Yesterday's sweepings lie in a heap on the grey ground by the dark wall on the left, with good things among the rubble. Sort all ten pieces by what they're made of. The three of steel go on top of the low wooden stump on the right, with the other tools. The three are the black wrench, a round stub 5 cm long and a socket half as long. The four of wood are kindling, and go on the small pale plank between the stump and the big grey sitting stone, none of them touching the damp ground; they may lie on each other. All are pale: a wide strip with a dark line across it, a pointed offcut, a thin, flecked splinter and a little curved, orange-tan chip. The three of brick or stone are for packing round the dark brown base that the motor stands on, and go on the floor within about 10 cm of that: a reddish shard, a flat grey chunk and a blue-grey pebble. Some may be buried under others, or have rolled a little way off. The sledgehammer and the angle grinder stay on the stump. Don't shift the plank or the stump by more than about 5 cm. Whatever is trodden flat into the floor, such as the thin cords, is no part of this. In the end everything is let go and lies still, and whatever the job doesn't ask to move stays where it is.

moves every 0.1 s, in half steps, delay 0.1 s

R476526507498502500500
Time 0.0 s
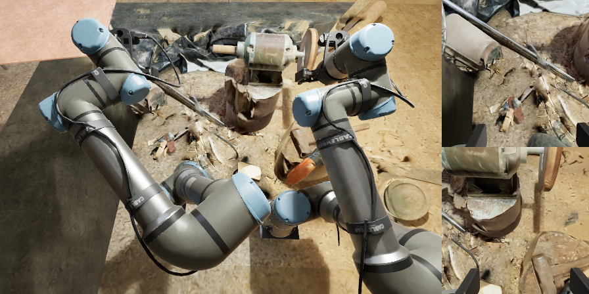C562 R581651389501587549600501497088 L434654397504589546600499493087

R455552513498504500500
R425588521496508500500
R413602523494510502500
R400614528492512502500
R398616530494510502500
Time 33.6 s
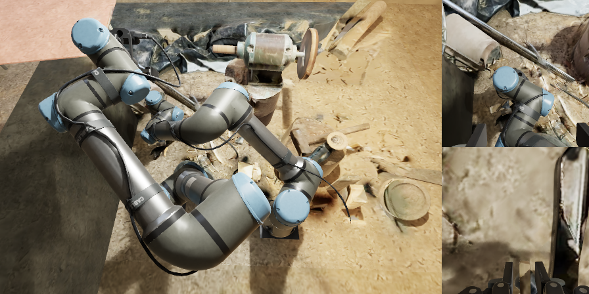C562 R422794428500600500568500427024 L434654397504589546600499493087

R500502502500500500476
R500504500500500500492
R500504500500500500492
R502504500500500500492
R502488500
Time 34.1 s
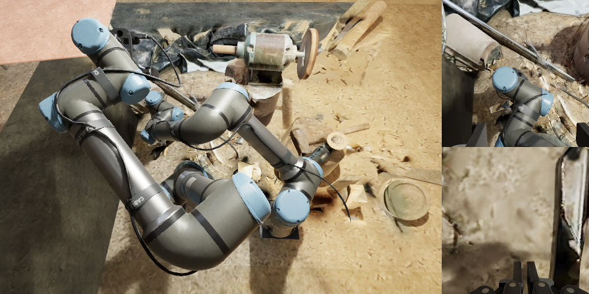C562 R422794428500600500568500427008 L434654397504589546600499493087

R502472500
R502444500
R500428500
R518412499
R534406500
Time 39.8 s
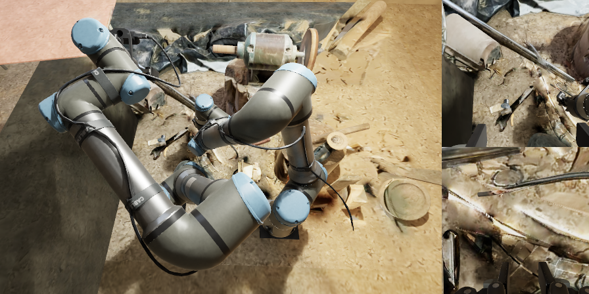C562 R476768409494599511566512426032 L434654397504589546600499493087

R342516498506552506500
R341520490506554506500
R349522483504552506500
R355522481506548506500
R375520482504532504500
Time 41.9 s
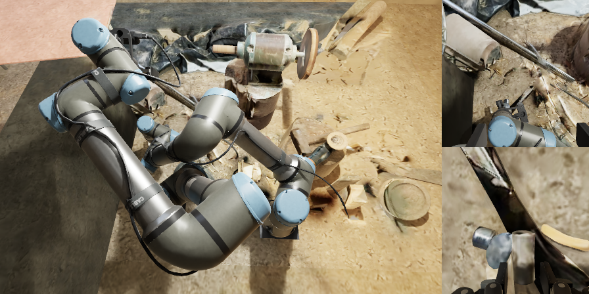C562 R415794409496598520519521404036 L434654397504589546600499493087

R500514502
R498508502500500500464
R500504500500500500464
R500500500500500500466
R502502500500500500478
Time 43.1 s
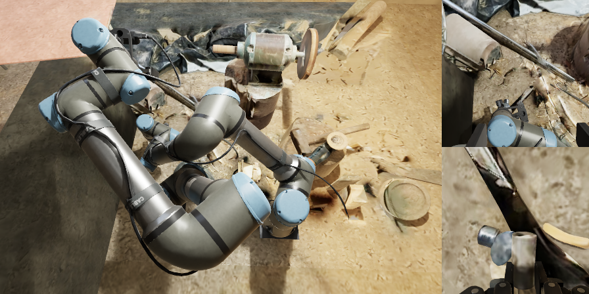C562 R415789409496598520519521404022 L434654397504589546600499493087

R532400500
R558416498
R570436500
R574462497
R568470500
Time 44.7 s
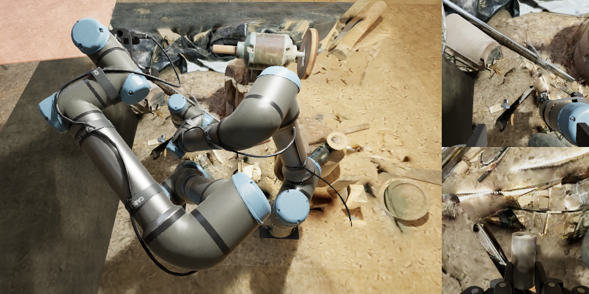C562 R460759407497599516516516403022 L434654397504589546600499493087

R656450490490506499490
R656454488492506499490
R656454490490506501490
R656458488490506499490
R656458488490506499490
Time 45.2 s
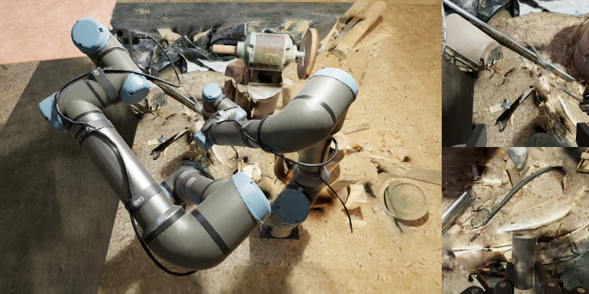C562 R495748405499600508511509401022 L434654397504589546600499493087

R657460486492506499490
R658458488492506501490
R658458488492506499490
R656460488492506499490
R656464488
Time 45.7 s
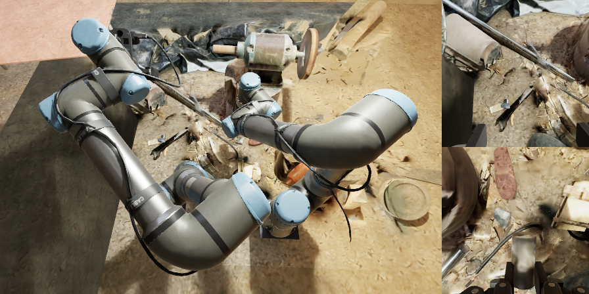C562 R532738403500600501507501400022 L434654397504589546600499493087

R658468490
R660474494
R660478496
R660488500
R661490504
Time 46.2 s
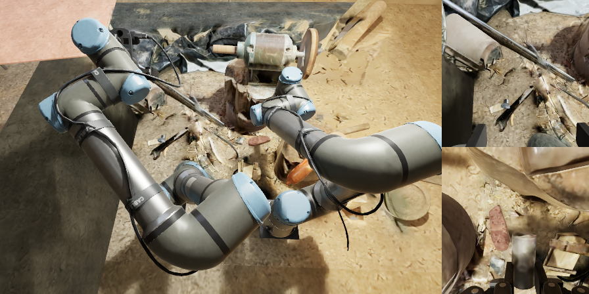C562 R568732401500600500505500400022 L434654397504589546600499493087

R661500506
R659506508
R637528507
R619546509
R572568505
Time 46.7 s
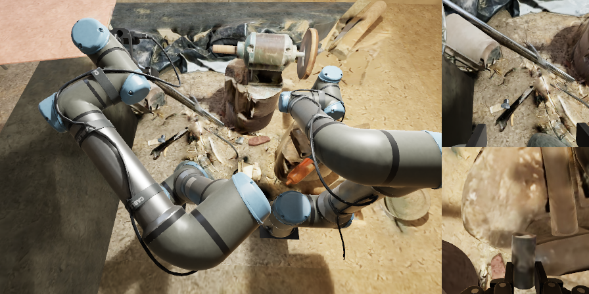C562 R603734403500600500505500400022 L434654397504589546600499493087

R542576503
R510572499
R506560496
R500540498
R500528498
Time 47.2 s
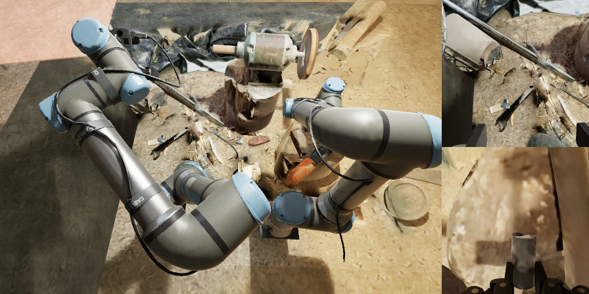C562 R611749404500600500505500400022 L434654397504589546600499493087

R500512498
R500506496
R500502498500500500514
R500502498500500500509
R500500498500500500509
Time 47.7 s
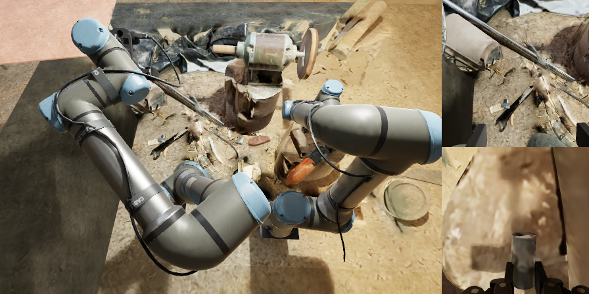C562 R611751404500600500505500400026 L434654397504589546600499493087

hold
hold
hold
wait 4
R500464500
R500428500
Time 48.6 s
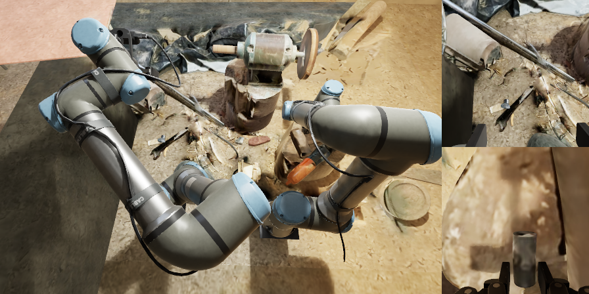C562 R611751403500600500505500400031 L434654397504589546600499493087

R474392500
R445384493
R393422487500492500500
R363464481500484500500
R341506482500470500500
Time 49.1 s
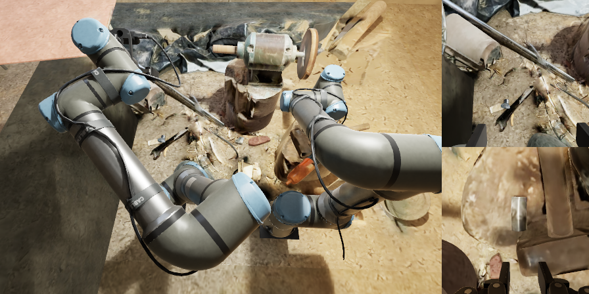C562 R598731401500600500508500400031 L434654397504589546600499493087

R341512488500462500500
R340524502500458500500
R342528510500458500500
R345538522500458500500
R347542528500458500500
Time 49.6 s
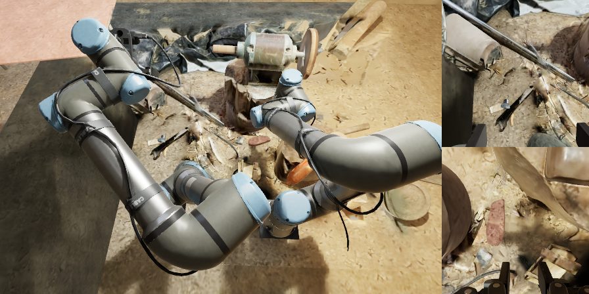C562 R561735401500600500538500407031 L434654397504589546600499493087

R346546534500458500500
R346544536500458500500
R346546536500458500505
R348546536500458500505
R348548536500458500505
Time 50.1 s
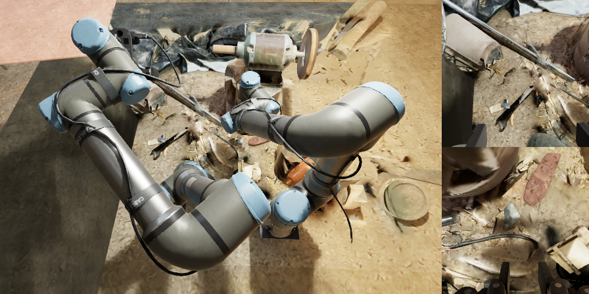C562 R526746408500600500566500425034 L434654397504589546600499493087

R348548536500458500500
R348546534500458500500
R348546534500458500500
R346546532500458500500
R346548530500458500500
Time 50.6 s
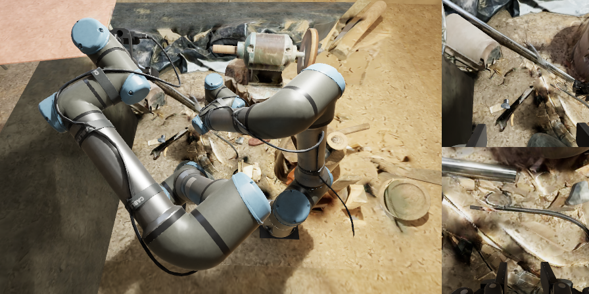C562 R491756416500600500588500452036 L434654397504589546600499493087

R345548524500458500500
R347550522500458500500
R347550518500458500500
R347550518500456500500
R350548511500464500500
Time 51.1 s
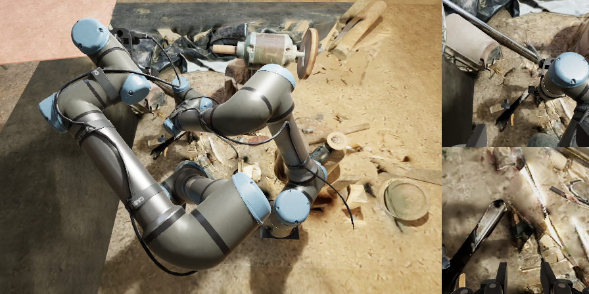C562 R456767421500600500599500484036 L434654397504589546600499493087

R356546509500472500500
R374542506500486500500
R388536505
R412530504
R424526503
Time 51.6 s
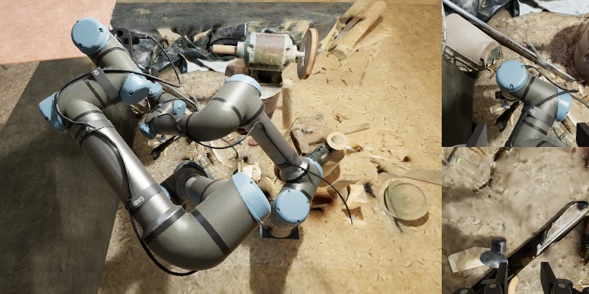C562 R426776424500600500600500500036 L434654397504589546600499493087

R458516501
R482508499
hold
hold
R500532500
R500562500500502500500
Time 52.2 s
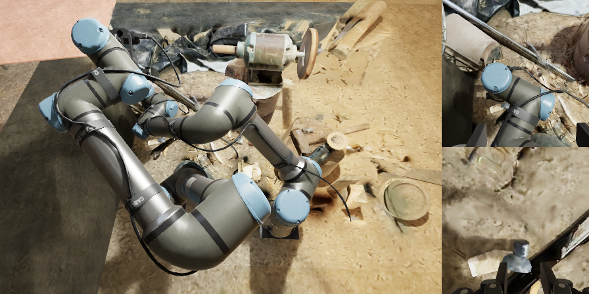C562 R419779424500600500600500500036 L434654397504589546600499493087

R502580500
R502576500498504500500
R502560500
R500548502
R498528502
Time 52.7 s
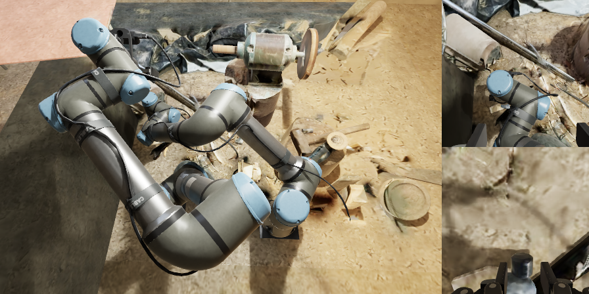C562 R419794424500600499600500498036 L434654397504589546600499493087

R498522502
R500514502
R500514502
R500514502
R500514500
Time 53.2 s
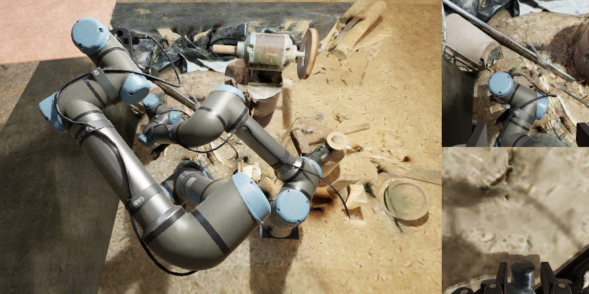C562 R419798424500600500600500498036 L434654397504589546600499493087

R498510500502500500464
R498504500502500500464
R500504500500500500465
R502504500498500500473
R502504498498500500473
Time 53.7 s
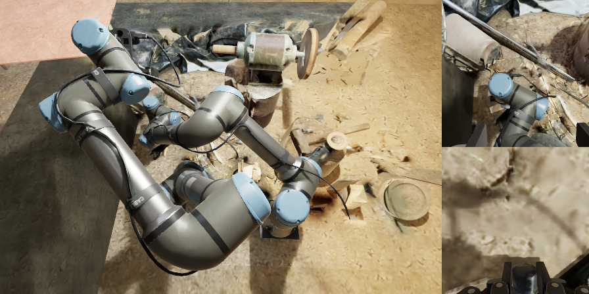C562 R419799424500600500600500498027 L434654397504589546600499493087

R502502500500500498473
R502486500
R502468500
R498434500
R496414500
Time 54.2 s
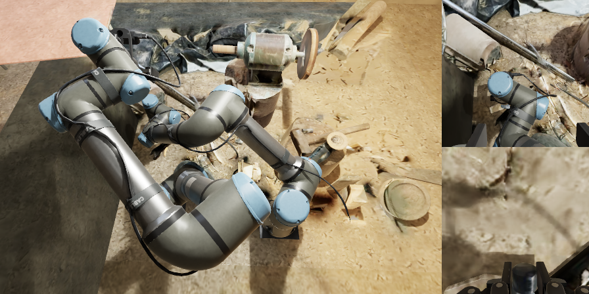C562 R419796424501600500600499498027 L434654397504589546600499493087

R510394499
R524386498
R552402499
R570426500
R578456497
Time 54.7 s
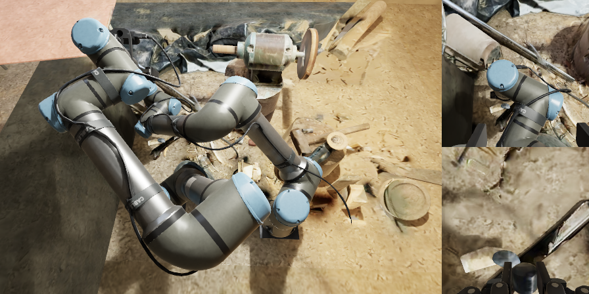C562 R425774423501600500600499498027 L434654397504589546600499493087

R572466497
R544484499
R518492503
hold
hold
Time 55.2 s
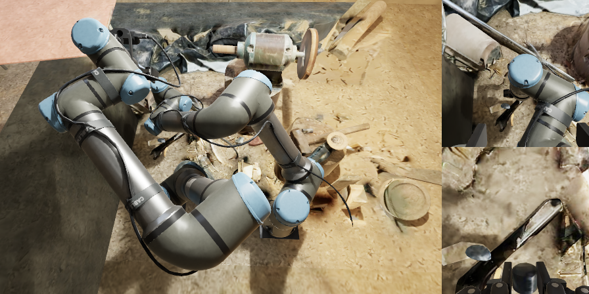C562 R437769423501600500600499498027 L434654397504589546600499493087

R532486500500504500490
R566472498500508500490
R610456495500528502490
R628448494502544502490
R646444491500558500490
R647444487500560500490
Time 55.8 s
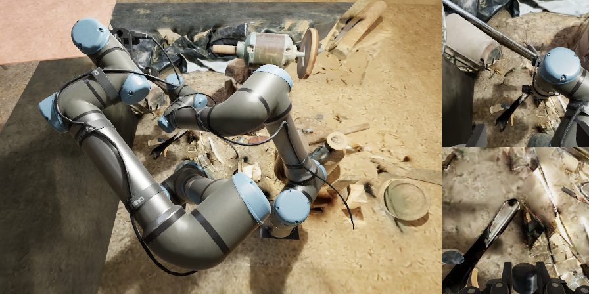C562 R457761422500600500598500478027 L434654397504589546600499493087

R651448482500562500490
R651450478502562500490
R651452474500560500490
R650454470500560500490
R650456466500560502490
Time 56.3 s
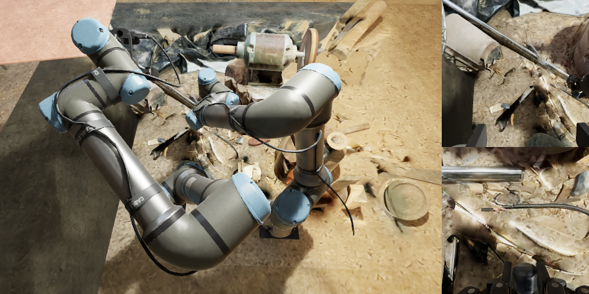C562 R492750417500600500576499435027 L434654397504589546600499493087

R650458465502562500490
R652460464502562500490
R652460464500560500490
R652460464500560500490
R650460465500560500490
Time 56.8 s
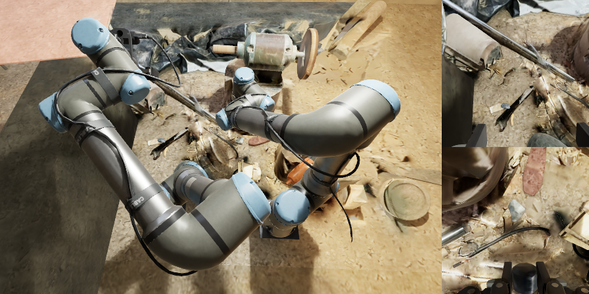C562 R527740409500600500536500407027 L434654397504589546600499493087

R652466468500546500490
R657470472500530500490
R657476480500510500490
R659480484
R660488494
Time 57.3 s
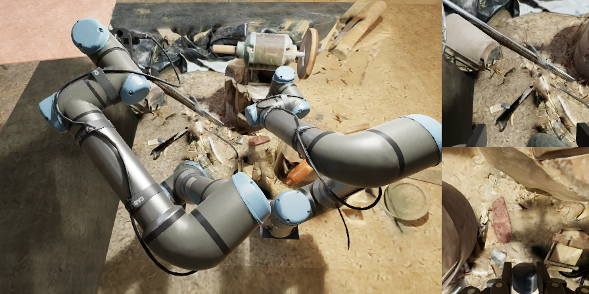C562 R563733403500600500509500400027 L434654397504589546600499493087

R660492498
R659498506
R659502508
R659506512
R657506512
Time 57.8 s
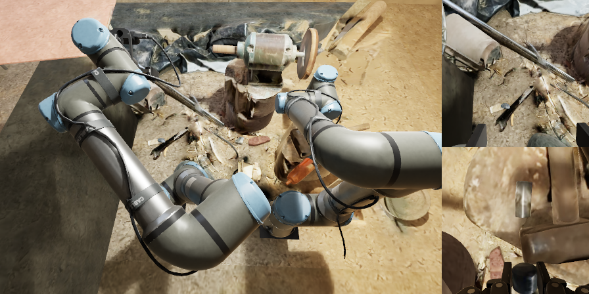C562 R600732403500600500510500400027 L434654397504589546600499493087

R637526511
R617544509
R573566507
R542576503
R512570501
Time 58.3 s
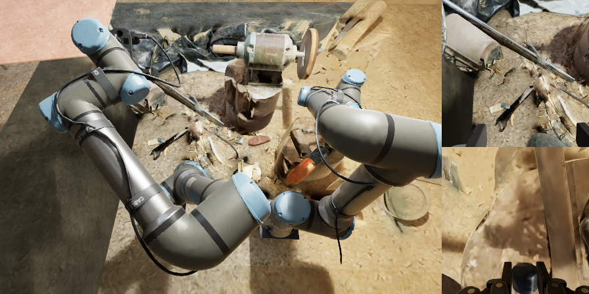C562 R627741405500600500509500400027 L434654397504589546600499493087

R504560498
R498538500
R498528500
R500512500
R500506500
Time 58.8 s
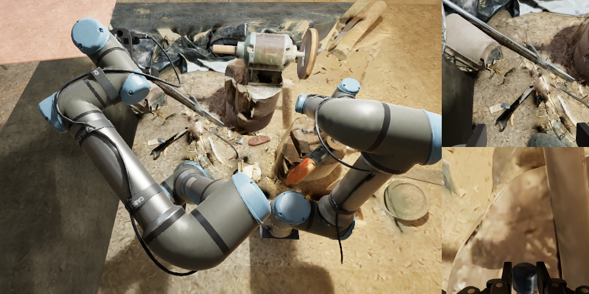C562 R628751405500600500510500400027 L434654397504589546600499493087

R500502500500500500514
R500502500500500500509
R500502500500500500509
hold
hold
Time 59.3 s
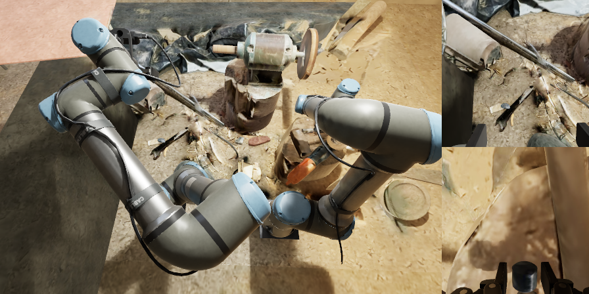C562 R628752405500600500510500400036 L434654397504589546600499493087

hold
hold
R500466500
R500432500
R478392499
R456382495
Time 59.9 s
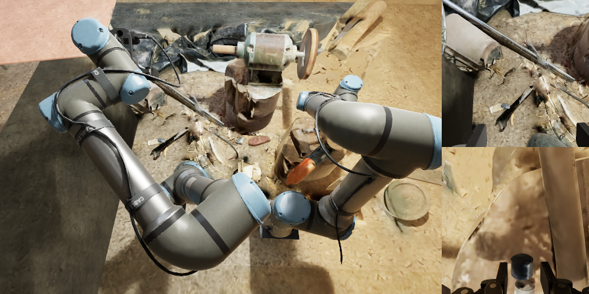C562 R627745405500600500510499400036 L434654397504589546600499493087

R405414490500502500500
R373456484
R346492480500506500500
R348498477500508500500
R349504483498510500500
